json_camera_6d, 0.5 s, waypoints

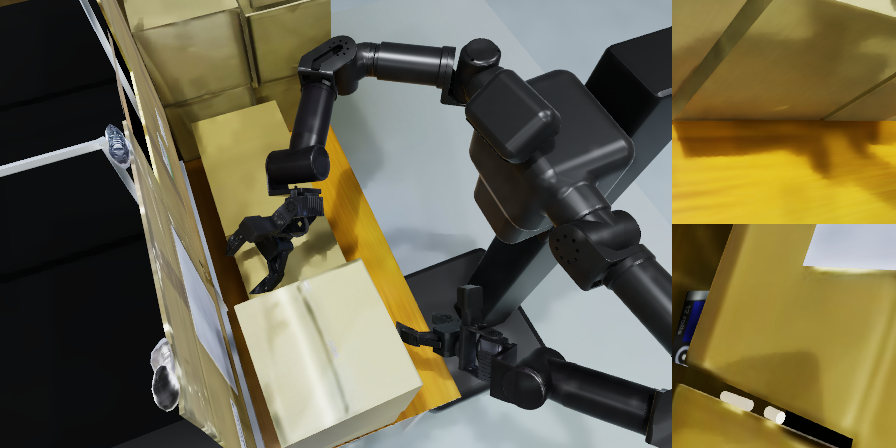R -228 125 1137, -65 65 41, -57 -76 31, 103. L 177 228 1169, -52 -12 84, 85 -9 52, 103. Camera 1356, 0 -49 -87
{"right": {"position": [-0.228, 0.125, 1.137], "rotation": [-0.510, 0.031, -0.860, -0.568, -0.762, 0.310], "gripper": 0.103}, "left": {"position": [0.177, 0.228, 1.169], "rotation": [-0.013, -0.988, -0.151, 0.852, -0.090, 0.516], "gripper": 0.103}}

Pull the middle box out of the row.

{"right": {"position": [-0.257, 0.139, 1.163], "rotation": [-0.715, -0.080, -0.695, -0.354, -0.816, 0.458], "gripper": 0.103}, "left": {"position": [0.170, 0.201, 1.195], "rotation": [-0.010, -0.980, -0.198, 0.864, -0.108, 0.493], "gripper": 0.103}}
